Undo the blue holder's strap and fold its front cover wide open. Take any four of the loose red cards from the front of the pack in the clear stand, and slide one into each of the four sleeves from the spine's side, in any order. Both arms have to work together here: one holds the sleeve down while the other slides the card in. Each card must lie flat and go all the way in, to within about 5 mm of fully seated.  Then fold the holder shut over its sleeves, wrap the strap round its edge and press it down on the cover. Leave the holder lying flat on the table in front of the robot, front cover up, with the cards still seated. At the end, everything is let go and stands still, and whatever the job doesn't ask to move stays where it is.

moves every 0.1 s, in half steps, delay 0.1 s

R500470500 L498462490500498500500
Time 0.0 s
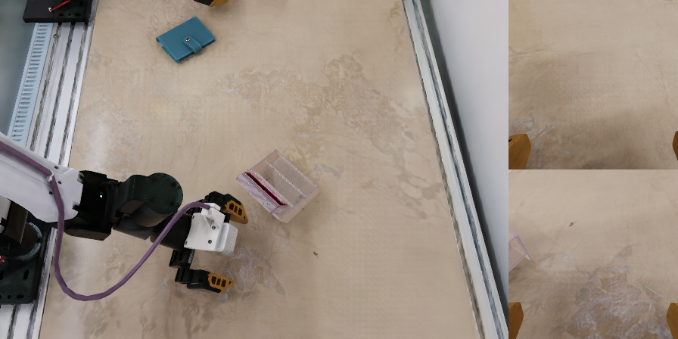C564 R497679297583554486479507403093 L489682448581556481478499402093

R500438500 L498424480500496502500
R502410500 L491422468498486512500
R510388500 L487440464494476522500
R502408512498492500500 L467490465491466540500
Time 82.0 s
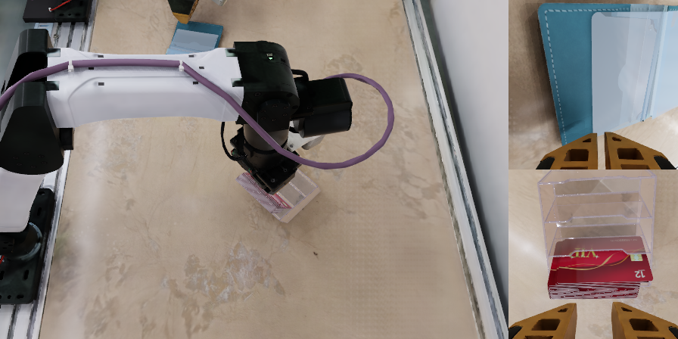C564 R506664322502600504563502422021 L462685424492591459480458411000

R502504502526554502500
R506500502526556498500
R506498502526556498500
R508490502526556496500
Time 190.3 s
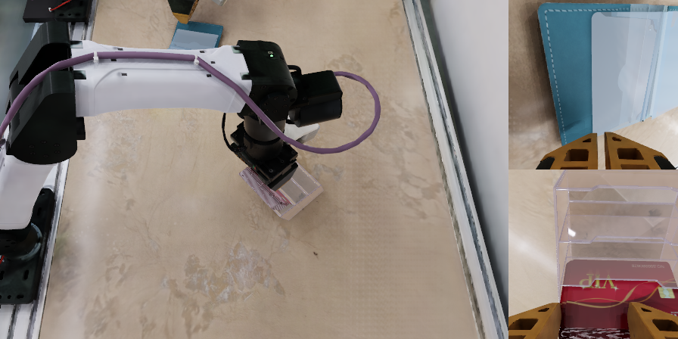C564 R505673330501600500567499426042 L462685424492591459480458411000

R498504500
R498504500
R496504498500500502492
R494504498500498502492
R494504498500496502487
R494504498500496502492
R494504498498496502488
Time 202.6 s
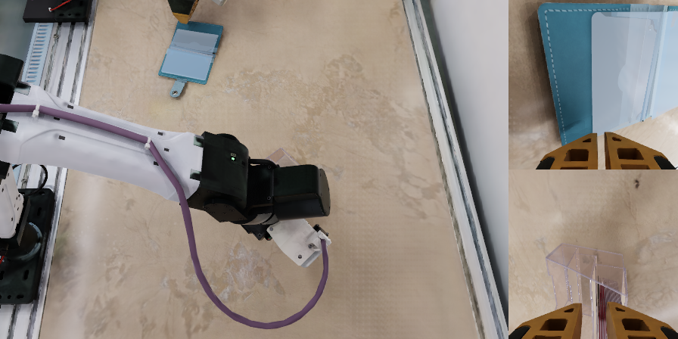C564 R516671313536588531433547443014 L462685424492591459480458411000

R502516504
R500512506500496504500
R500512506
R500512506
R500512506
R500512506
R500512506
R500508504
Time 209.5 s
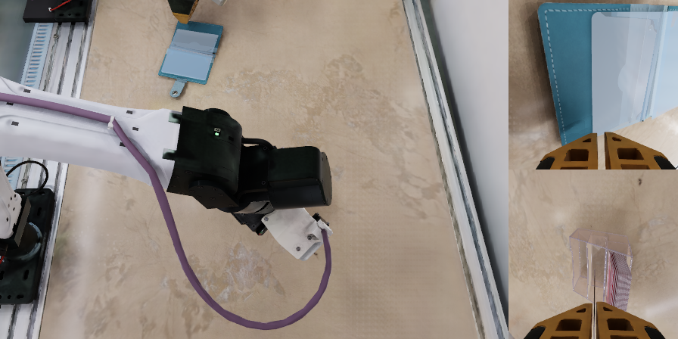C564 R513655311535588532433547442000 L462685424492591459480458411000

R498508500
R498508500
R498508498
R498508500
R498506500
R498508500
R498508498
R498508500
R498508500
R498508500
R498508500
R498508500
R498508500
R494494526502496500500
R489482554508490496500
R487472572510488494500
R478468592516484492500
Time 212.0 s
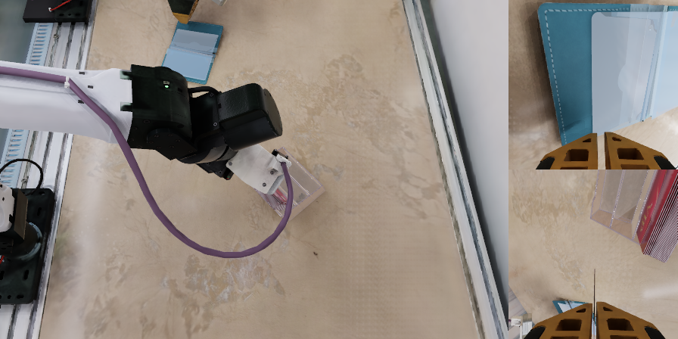C564 R498656336530582549448557436000 L462685424492591459480458411000

R466498585524480482500
R477494574522484486500
R481490574524484484500
R479490578526484482500
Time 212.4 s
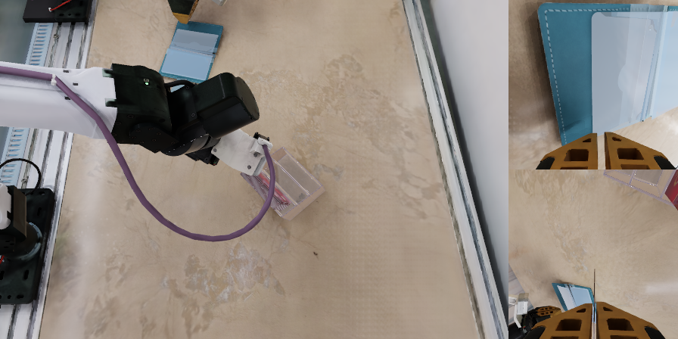C564 R491658345528578556456563436000 L462685424492591459480458411000

R464496587526480482500
R475488576524482484500
R481486574526482484500 L508500498
R479486576526482482500 L514502494
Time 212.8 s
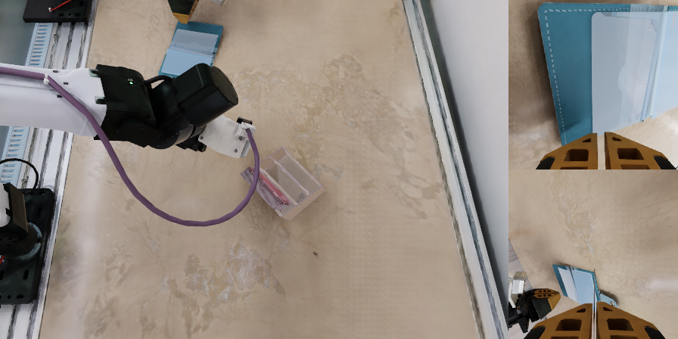C564 R484662355526573564464568437000 L462685424492591459480458411000

R462494587528480485500 L520504490500498498500
R473486574524482486500 L522504490
R479488574526482484500 L526504486
R481492578528480485500 L532504485
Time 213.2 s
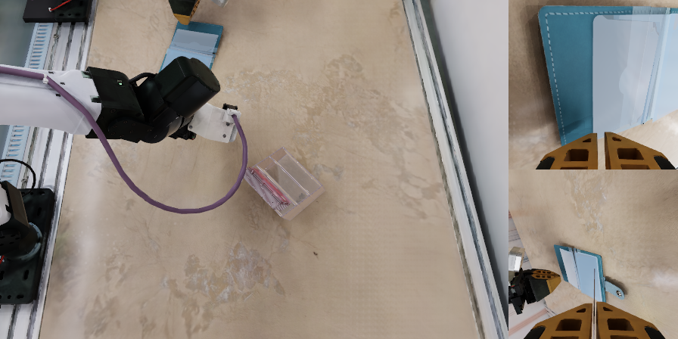C564 R477665364522567571472574438000 L462685424491591459481458411000

R470504583528478487500 L534504483498502496500
R474516588528482487500 L532508483
R486526590526490486500 L530510485
R498534586528496489500 L518516486
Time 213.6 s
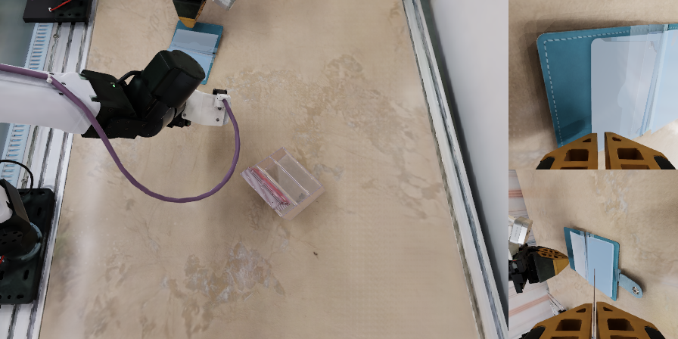C564 R471668373518560578482580443000 L465686423491591459481458411000

R510530584528500489500 L510520490500500498500
R527522574528504489500 L508520492
R531516567528504487500 L504522494
R529508555524504488500 L500522496
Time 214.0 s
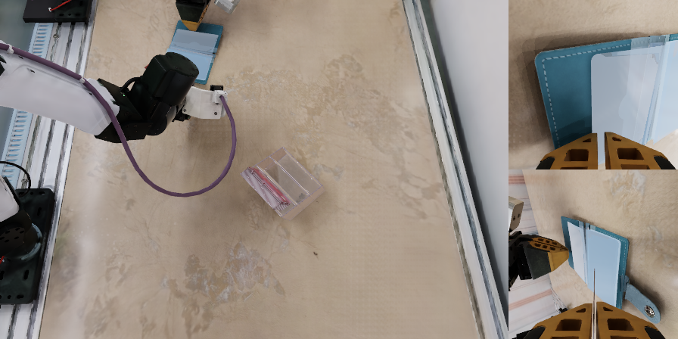C564 R469676384516553583484585449000 L467688422492591459480458411000

R525504548522504488500 L498520498
R523500544520504488500 L496520498
R521498542518504488500 L496520498
R519498536516504490500 L496520498
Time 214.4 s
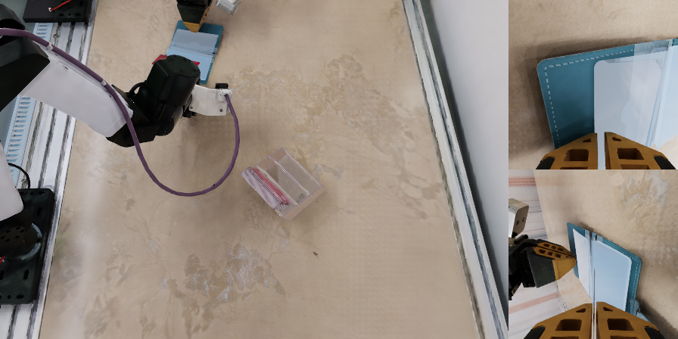C564 R471679389517547587486588455000 L467689422493591459480458411000

R521494534516504490500 L494518500
R521494534514504490500 L494518500500502502500
R519494532512502492500 L494518500
R517490530512502492500 L494518500
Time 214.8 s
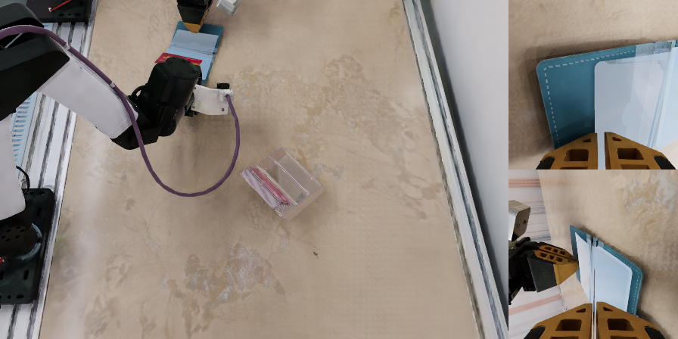C564 R472681391519544588487590458000 L467689422493591459479458411000

R520486526512502492500 L494518500
R516486524510502494500 L494514500
R510490520508500494500 L494510500
R510492520508500494500 L494510500
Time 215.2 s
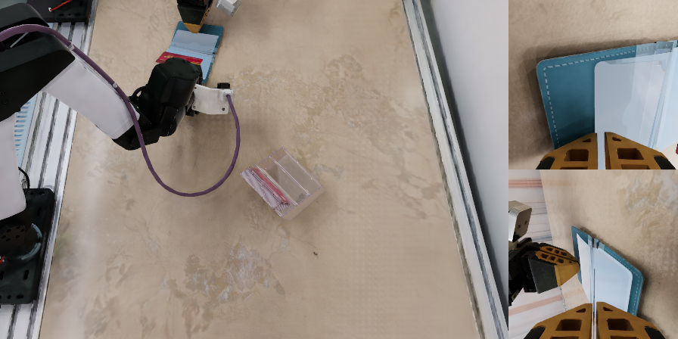C564 R472681391519543588487590459000 L467689422493591459479458411000

R510490520508500494500 L494510500
R510492520508500496500 L494510500
R510492520508500496500 L494510500
R510492520508500496500 L494510500
R510492520506500494500 L494508500
R510492518506500494500 L496506500
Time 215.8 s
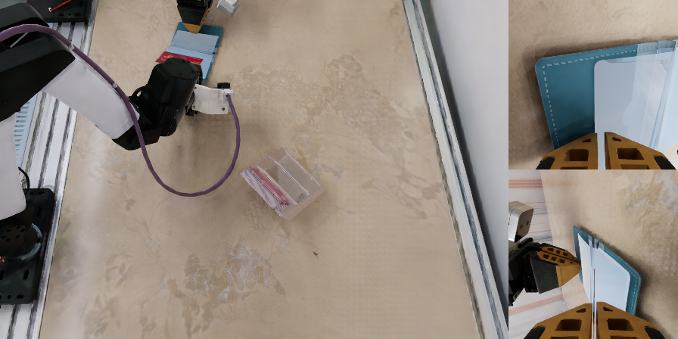C564 R472681392519543588487590459000 L467690422492591459480458411000

R510490518506500496500 L498504500
R510490516506500496500 L498504500
R510490516506500496500 L498504500
R510492516506500496500 L498504500
R510492514506500496500 L498504500
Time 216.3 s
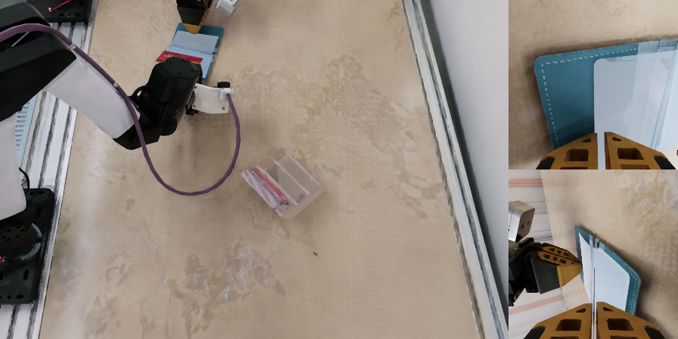C564 R472681392519542589487590459000 L467690422492591459479458412000

R510492514506500496500 L498504500
R510490514506500494500 L498504500
R510492514506500494500 L498504500
R510492514506500496500 L498504500
R510492514506500496500 L498504500
R510492514506500496500 L498504500
R510492514506502496500 L498504500
R510492514506502496500 L498504500
R510492514506500496500 L498504500
R510492514506500496500 L498504500
R510494514506500496500 L498504500
R510494514506500496500 L498504500
R510492514506500496500 L498504500
R510492514506500494500 L498504500
R510492514506500494500 L498504500
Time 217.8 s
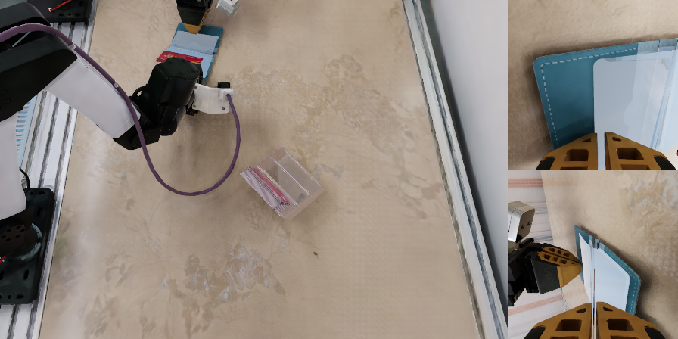C564 R472681392519542589487591460000 L467690422492591459479458412000

R516492520506502494500 L498504500
R522494524506504494500 L498504500
R520494524506504496500 L498504500
R520494526506502494500 L498504500
R520494526506502494500 L498504500
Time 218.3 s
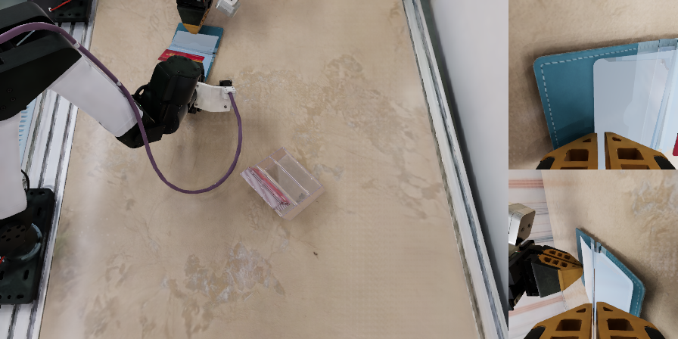C564 R473681393519542589487591460000 L467690422492591459479458412000

R521496528506502494500 L498504500
R519498528506502494500 L498504500
R516496522506502494500 L498504500
R514494518506502496500 L498504500
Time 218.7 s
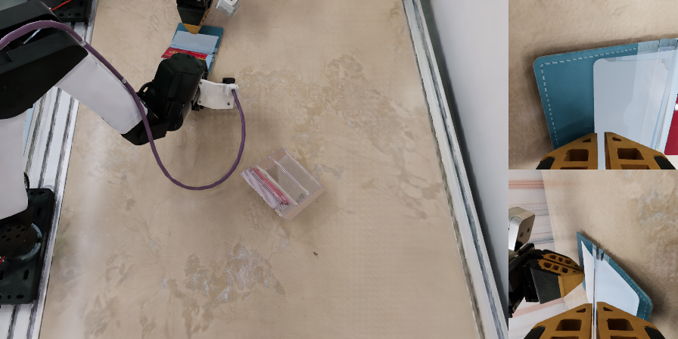C564 R474682395519542589488591460000 L467690422492591459479458412000

R510494514506502496500 L498504500
R506494512504500496500
R506494510 L498504500
R506496510 L498504500
R506496512 L498504500
R506496512 L498504500
R506496510 L498504500
R506496510
R506496510 L498504500
R506494512 L498504500
R506496512 L498504500
R506494510 L498504500
R506496510 L498504500
R506496510 L498504500
R506496510 L498504500
R506494510 L498504500
R506496510 L498504500
R506496510 L498504500
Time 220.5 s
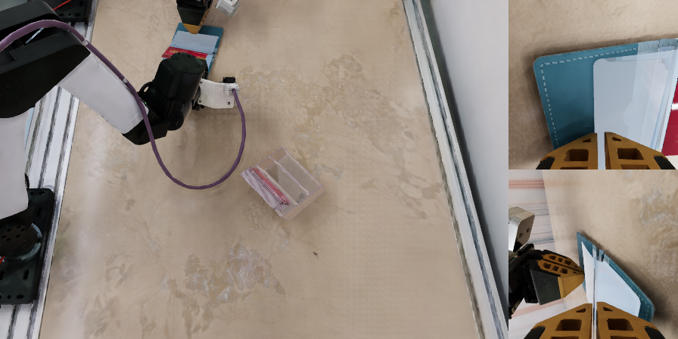C564 R474682396519541589488591460000 L467690422492591459479458412000

R508494508 L498504500
R506494508
R506494508 L498504500
R506494508 L498504500
R506496508 L498504500
R506496508 L498504500
R506494508 L498504500
R506494508 L498504500
R506496508 L498504500
R510498512
R514500516502504498500
R514502516 L498504500
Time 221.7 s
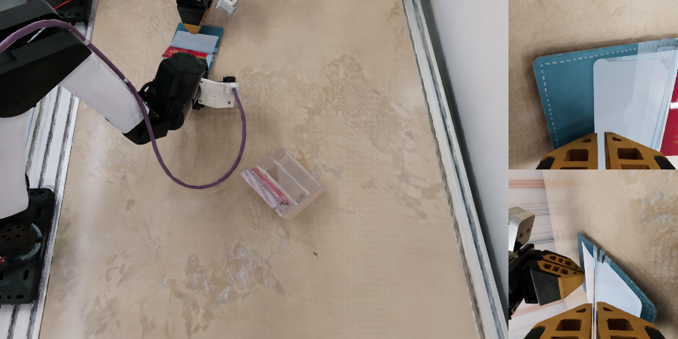C564 R475682396519541589488591461000 L467690422492591459479458412000

R512500512 L498504500
R512500512 L498504500
R506500508 L498504500
R504498504502500498500 L498504500
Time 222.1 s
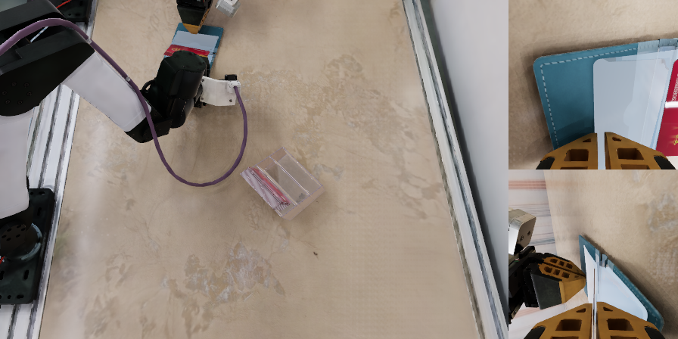C564 R475682397519540589489591461000 L467690422492591459479458412000

R504498504 L498504500
R504498504 L498504500
R504498504 L498504500
R504498504 L498504498
R504498504 L498504500
R504498504 L498504500
R502498502 L498504500
L498504500
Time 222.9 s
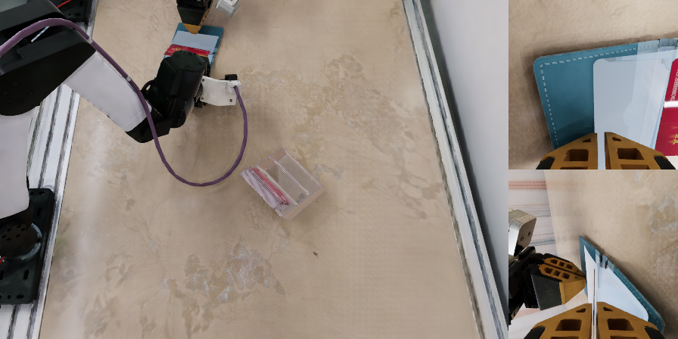C564 R476682398520540589489592461000 L467690422492591459479458412000

L498504500
L498504500
L498504500
L498504500
L498504500
L498504500
L498504500
L498504500
R500504500 L498504500
R498508498 L498504500
R496514496502498500500 L498504500
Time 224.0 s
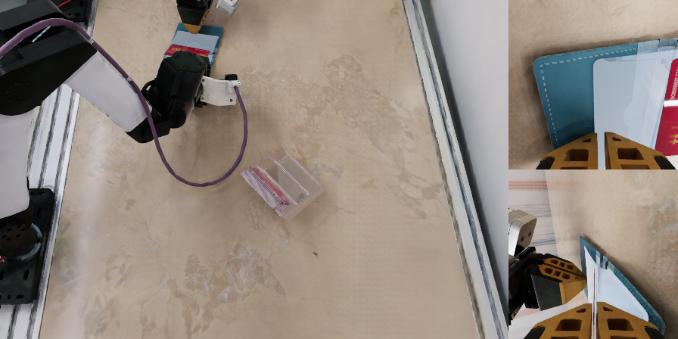C564 R476683398520540590490592462000 L467690422492591459479458412000

R496512496 L498504500
R496512494 L498504500
R496508494 L498504500
R498506494496502504500 L498504500
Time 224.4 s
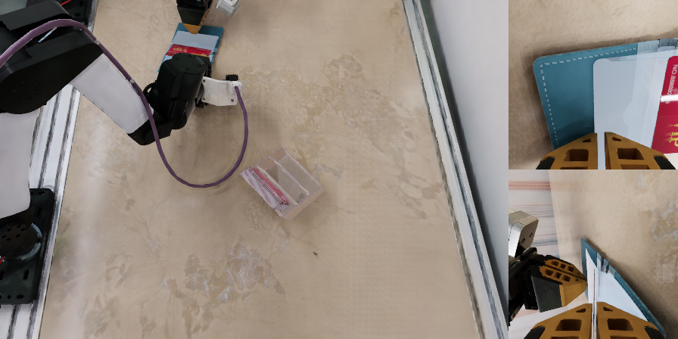C564 R476683398521538590491593463000 L467690422492591459479458412000

R498506494496502504500 L498504500
R498506494496500504500 L498504500
R496506494496500504500 L498504500
R496506494496500504500 L498504500
R498506494496500504500 L498504500
R496506494496500504500 L498504500
R496506494496500504500 L498504500
R498506494496500504500 L498504500
R498506494496500504500 L498504500
R498506494496502504500 L498504500
R498506494496502504500 L498504500
R496506494496500504500 L498504500
R496506494496500504500 L498504500
R496506494496500506500 L498504500
R496506494496500504500 L498504500
R496506494496500504500 L498504500
R496506494496500504500 L498504500
R496506494496500504500 L498504500
R496506494496500504500 L498504500
R498506494496500504500
R498506494496502504500 L498504500
R498506494496502504500 L498504500
R496506494496500504500 L498504500
R496506494496500504500 L498504500
R496506494496500504500 L498504500
R498496496488504506500 L498504500
R498486498480508506500 L498504500
R496488496480508506500 L498504500
R496490496484506502500 L498504500
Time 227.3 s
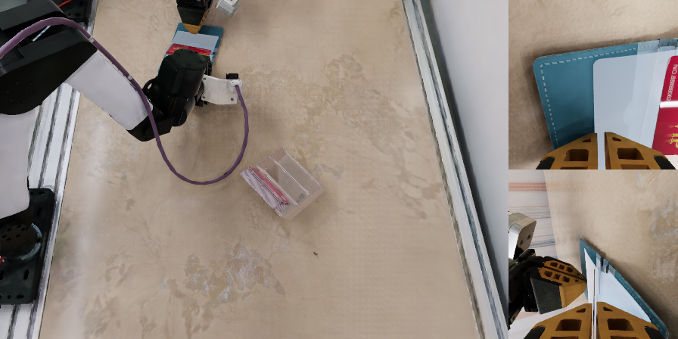C564 R476682398521542589488591460000 L467690422492591459479458412000

R496496496492502500500 L498504500
R496498496496500500500 L498504500
R494498496 L498504500
R496498496 L498504500
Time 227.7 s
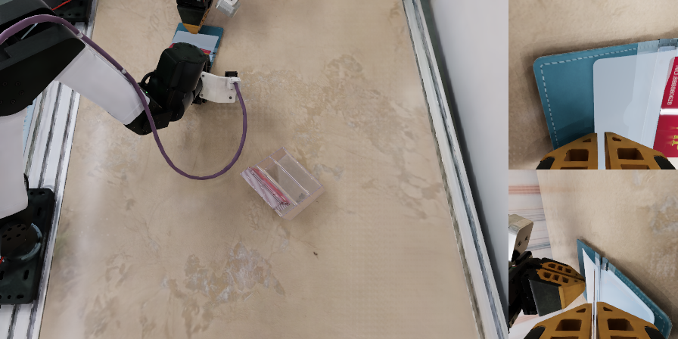C564 R476682398521545587487589457000 L467690422492591459479458412000

R496498496 L498504500
R494498496 L498504500
R494498496 L498504500
R496498496 L498504500
R496498496 L498504500
R496498496 L498504500
R496498496 L498504500
R494498496 L498504500
R496498496 L498504500
R496498496 L498504500
R496498496 L498504500
R494498496 L498504500
R496498496 L498504500
R496498496 L498504500
R496498496 L498504500
R494498496 L498504500
R496498496 L498504500
R496498496 L498504500
R496498496 L498504500
R496498496
R496498496 L498504500
R496498496 L498504500
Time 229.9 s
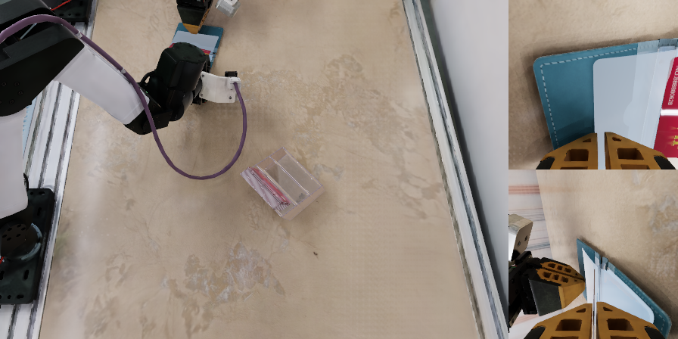C564 R476682398521545587486589457000 L467690422492591459479458412000

R496500496 L498504500
L498504500
L498504500
L498504500
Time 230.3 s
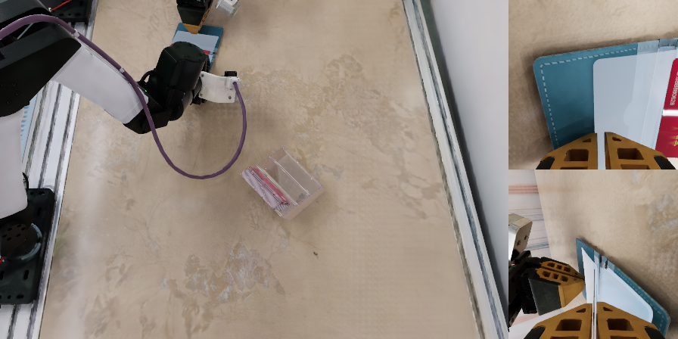C564 R476682398521546586486589456000 L467690422492591459479458412000

R496506498 L498504500
R494512494 L498504500
R494514494 L498504500
R494514494 L498504500
R494512496 L498504500
R496510496 L498504500
R498508498 L498504500
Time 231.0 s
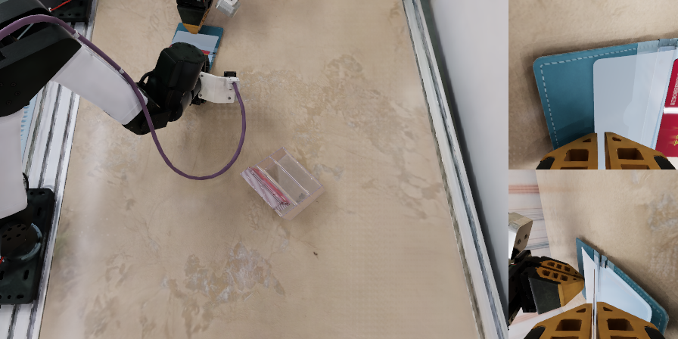C564 R475682398521545587487589456000 L467690422492591459479458412000

R498508498 L498504500
R498508498 L498504500
R498508498 L498504500
R498508498 L498504500
R498508498 L498504500
R498508498 L498504500
R498508498 L498504500
R498508498 L498504500
R498508498 L498504500
R498508498 L498504500
R498508498 L498504500
R500508498 L498504500
R500508498 L498504500
R500508498 L498504500
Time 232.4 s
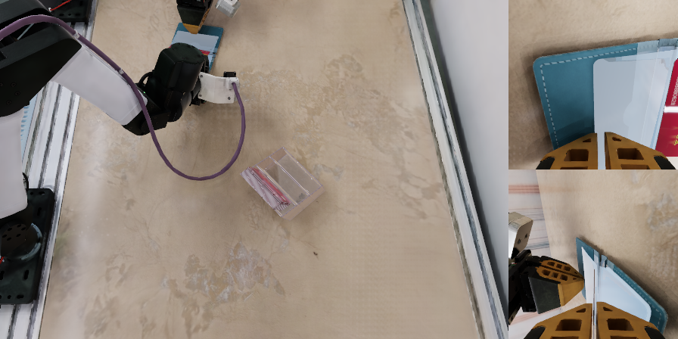C564 R475682398522545587488589457000 L467690422492591459479458412000

R500508498 L498504500
R500508498 L498504500
R498508498 L498504500
R498508500 L498504500
R500506500 L498504500
R500506500 L498504500
R500506500 L498504500
R500506500 L498504500
R500506500 L498504500
R500506500 L498504500
R500506500 L498504500
R498512498 L498504500
R496518496 L498504500
R496518496 L498504500
R496516496 L498504500
R496516496 L498504500
R496514496 L498504500
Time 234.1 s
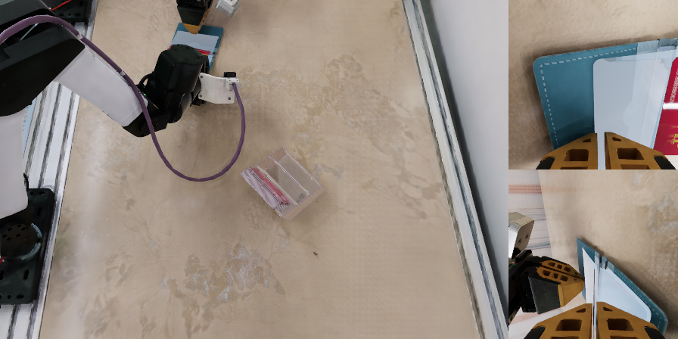C564 R476682398522544587489590458000 L467690422492591459479458412000

R498512496
R498512496 L498504500
R498512496 L498504500
R496512496496500504500 L498504500
R498512496 L498504500
R498512496 L498504500
R498512496 L498504500
R496510498 L498504500
R498512496496500504500 L498504500
R498510496 L498504500
R498510496 L498504500
R498510498 L498504500
R498510498496500506500 L498504500
R498510496496500506500 L498504500
R496510498 L498504500
R498510498 L498504500
R498510496 L498504500
R498510498496500506500 L498504500
R498510498 L498504500
R498510498 L498504500
R496510498 L498504500
R498510496 L498504500
R498510498 L498504500
R498510498 L498504500
R498510498 L498504500
R498510498 L498504500
R494508492 L498504500
R490506488498498504500 L498504500
R490504486 L498504500
R488506488 L498504500
R488506488 L498504500
R492508490 L498504500
R494510490496500504500 L498504500
R494508490 L498504500
R494508490 L498504500
R492508492 L498504500
R492508492
R492508492 L498504500
R492508492 L498504500
R492508492 L498504500
R492508492 L498504500
R494506492 L498504500
R494506492 L498504500
R494506492 L498504500
R494506492 L498504500
R494506492 L498504500
R494506492 L498504500
R494506492 L498504500
R496504494 L498504500
R496504496
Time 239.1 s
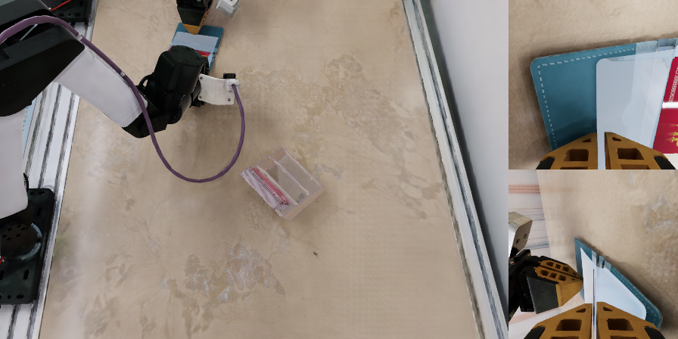C564 R475683397522545587488589457000 L467690422492590458479457412000

hold
hold
hold
hold
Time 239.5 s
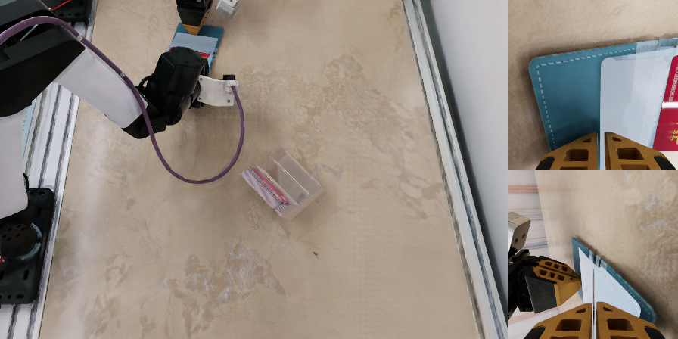C564 R475683397522545586488589456000 L467690422491590458479457412000

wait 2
R502498508502500500500
R504496514
R506494520504500500500
R512494522
R513494528506502498500
R515494528506502498500
R514494526506502498500
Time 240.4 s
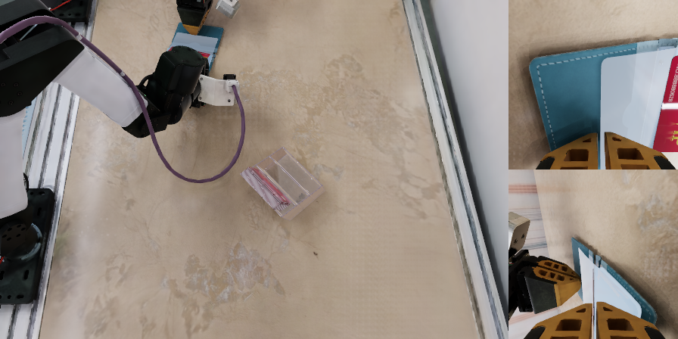C564 R475683397521546586488589456000 L467690422491590458479457412000

R512496526506502498500
R508498522506500500500
R504498520
R504498520
R506498520
R506500520
R506500520
R506498520
R506498520
R506498520
R506500520
R506498520
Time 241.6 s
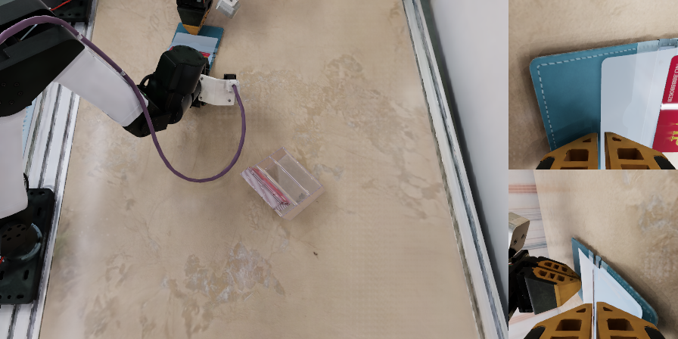C564 R475683397521546586488589456000 L467690422492590458479457412000

R506498520
R506498518
R506498518
R506496524506498498500
R507494530510498498500
R507494530510498498500
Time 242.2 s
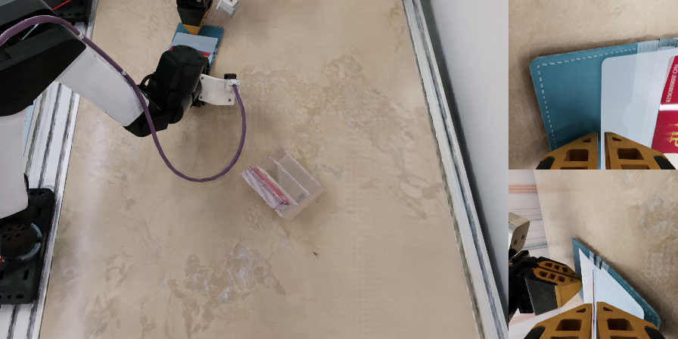C564 R476683398521545587487589456000 L467690422492590458479457412000

R506494526510500498500
R506492522508500498500
R506494518506500498500
R504496514
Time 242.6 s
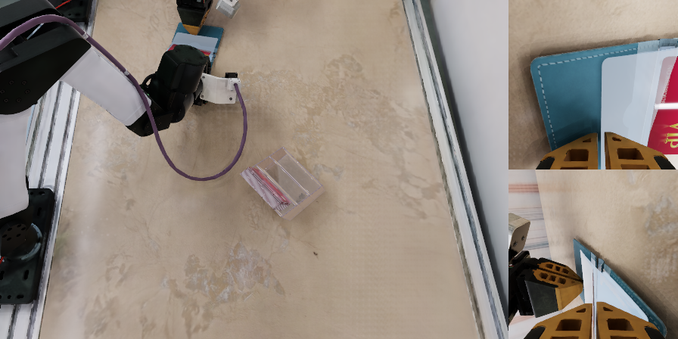C564 R476683399521544587487590457000 L467690422492590458479457412000

R504496514
R504496514
R504496514
R504496514
R504496514
R504496514
R504496512
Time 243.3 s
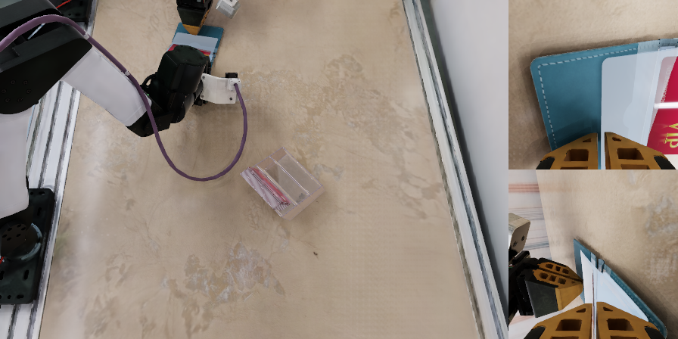C564 R476684399521544587488590458000 L467690422492591458479458412000

R504496512
R504494518508500498500
R504492524512500496500
R503492530514498496500
R503490528512498498500
R502488524510500498500
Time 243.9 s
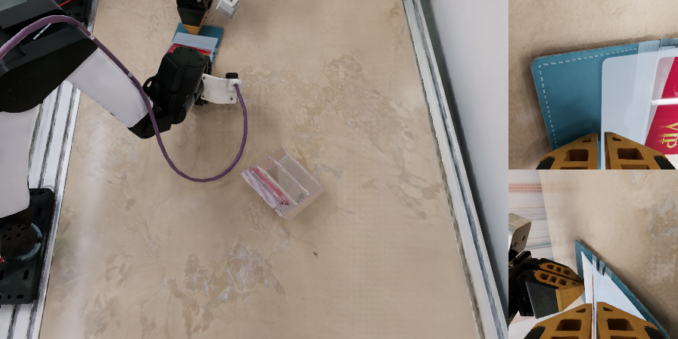C564 R476684399521542588488591460000 L467690422492591459479458412000

R504492520508500498500
R506494516506502498500
R504492516
R504492516
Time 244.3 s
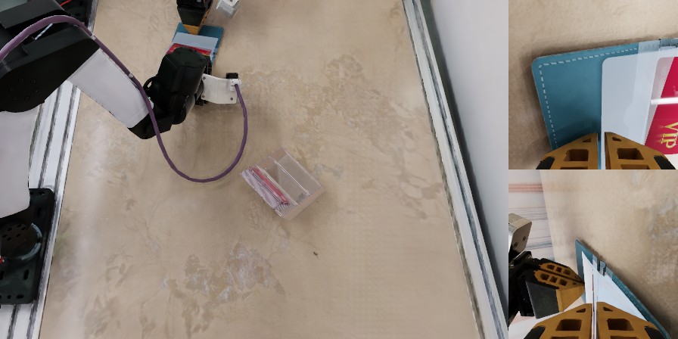C564 R476684400521542589488591460000 L467691422492591459479458412000

R502492516
R502492516
R502492516
R502492516
R502492516
R502492516
R498496510502498500514
R494498504500498500509
R492496494496498502509
R490498482492498502500
R488494474492498502500
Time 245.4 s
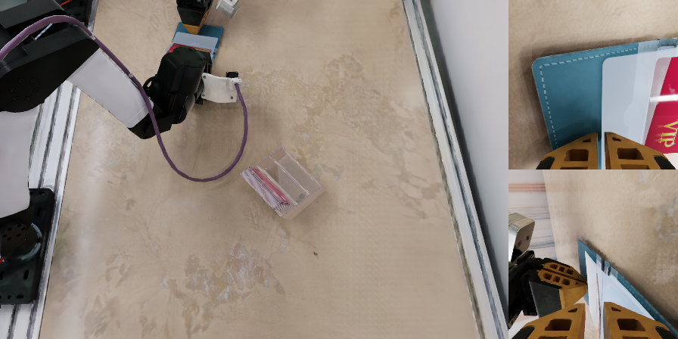C564 R476683400521541589488591461010 L467690422492591459479458412000

R491494470492498502500
R492488474494498500500
R496486476494498498500
R496482476
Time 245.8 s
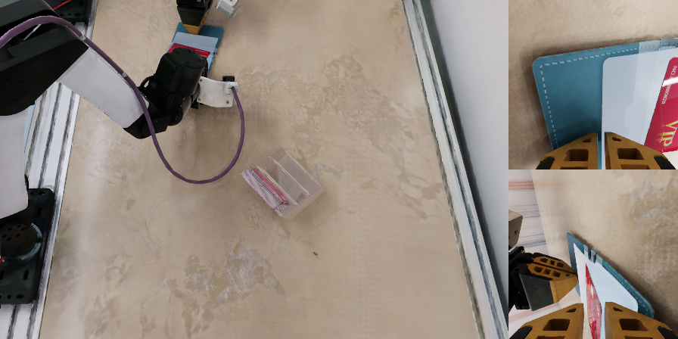C564 R474684397519546587485588456011 L467690422492591459479458412000

R498480482
R500478488502498494500
R500476496504498494500
R506474500504498492500
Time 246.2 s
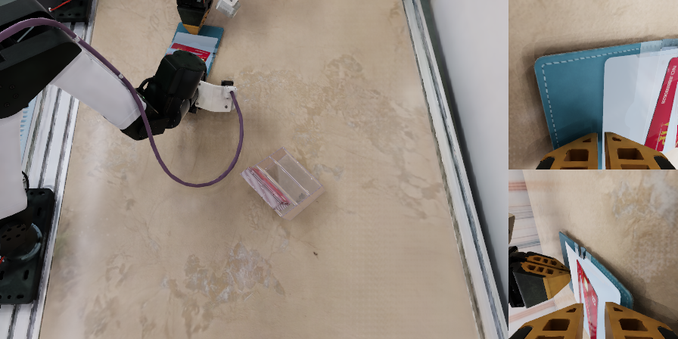C564 R473685394518549585484587453011 L467690422492591459479458412000

R510472502506500490500
R510472502506500490500
R510472502506500490500
R510470502506500490500
R510472502506500490500
R510472502506500492500
R510472502506500492500
R510472502506500490500
R510472502506500492500
R510472502506500492500
R510472502506500492500
R510472502506500492500
R508472502506500492500
R508472502506500490500
R510474504506500490500
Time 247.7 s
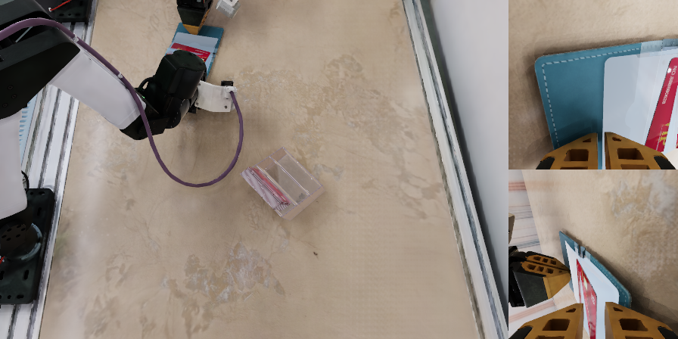C564 R473685394518550585483587453011 L467691422492591459479458412000

R510474504506500490500
R512472506506500490500
R512470506508500490500
R512470508508500490500
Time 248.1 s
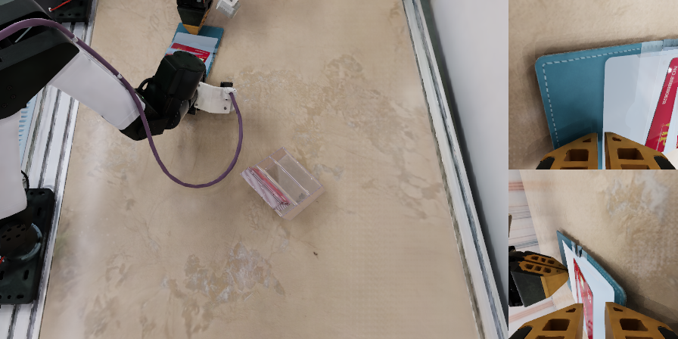C564 R473685394518550585483586452011 L467691422492591459479458412000

R512470508508500490500
R512470508508500490500
R512470508508500490500
R512470508508500490500
R512470508508500488500
R512472508508500490500
R512474506506500490500
R510476506506500490500
